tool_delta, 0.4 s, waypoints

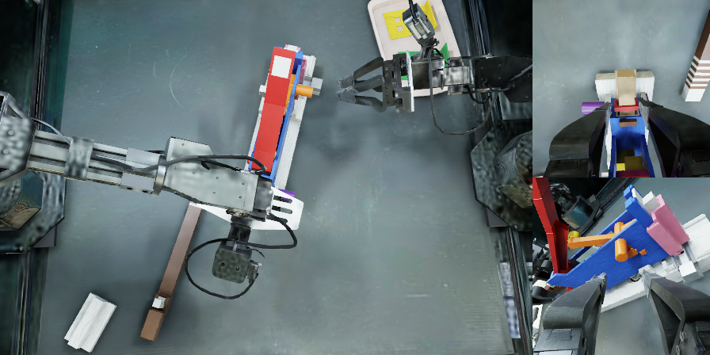R 121 734 332, -97 24 3, 18 65 74, 31. L -22 790 152, 3 100 9, -97 1 24, 23. Camera 874, -1 97 24, 100 1 0

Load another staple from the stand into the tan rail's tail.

R500500500 L500501505498500500497
